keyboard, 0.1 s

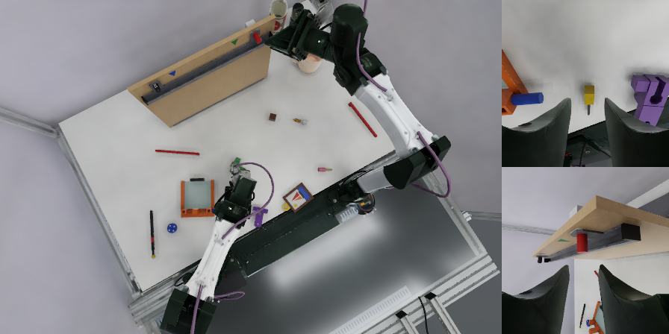R 63 625 409, -80 26 54, 44 87 23, 32. L -42 914 -38, 1 98 17, 100 0 -10, 37. Camera 958, 1 99 12, 100 -1 0

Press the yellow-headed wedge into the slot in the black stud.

L> x1
